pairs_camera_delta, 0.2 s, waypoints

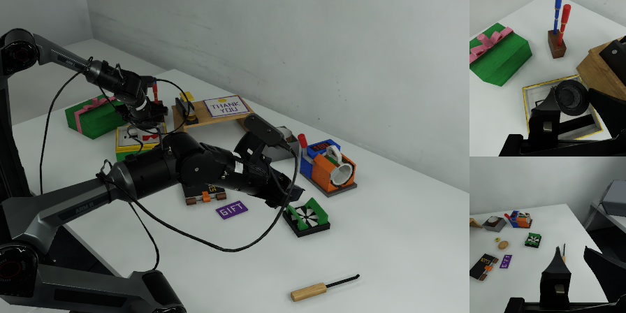R 89 50 795, 71 22 67, 53 45 -72, 46. L -255 -108 1359, 5 30 95, 100 3 -6, 62. Camera 738, -1 -84 -54

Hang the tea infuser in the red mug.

R: rotation rx=+0.1 ry=+0.1 rz=+0.0 grip=+1 | L: position x=-1 y=+1 z=+0 rotation rx=-0.3 ry=-0.3 rz=+0.3 grip=+15
